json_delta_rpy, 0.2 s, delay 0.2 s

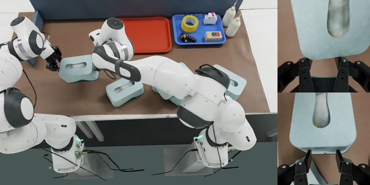R 344 219 193, 3 38 -92, 100 -6 0, 50. L 375 431 140, -6 -22 -97, -99 12 3, 50. Camera -292 11 1175, 43 -1 -90, -2 -100 0

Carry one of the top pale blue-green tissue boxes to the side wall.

{"right": {"position": {"x": 2.6, "y": 14.5, "z": -8.6}, "rotation": {"roll": 0.1, "pitch": -0.2, "yaw": 1.4}}, "left": {"position": {"x": -0.4, "y": 14.4, "z": -7.8}, "rotation": {"roll": 0.2, "pitch": 0.0, "yaw": 1.2}}}
